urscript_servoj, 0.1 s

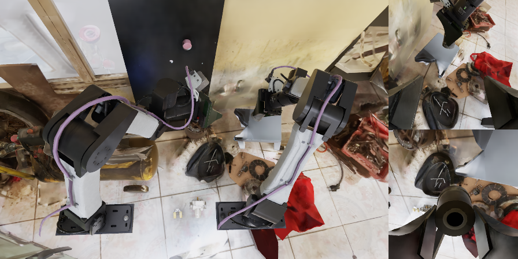R joints -24 139 85 -26 -22 -23, 406 -357 362, 30 28 -91, 5 -96 -27, 48. L joints -34 117 48 56 34 -9, 343 -122 539, 35 -92 -18, -87 -39 28, 86. Camera -7 -7 1179, 38 -7 -92, -2 -100 7
servoj([-0.4238, 2.4347, 1.4909, -0.4521, -0.3846, -0.3967]) # right
rq_move(115) # right
servoj([-0.5960, 2.0396, 0.8341, 0.9818, 0.5997, -0.1629]) # left
rq_move(2) # left

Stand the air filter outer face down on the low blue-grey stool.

servoj([-0.4995, 2.6451, 1.5696, -0.1038, -0.2751, -0.4581]) # right
rq_move(244) # right
servoj([-0.5875, 2.0335, 0.8087, 0.9498, 0.6381, -0.1410]) # left
rq_move(0) # left
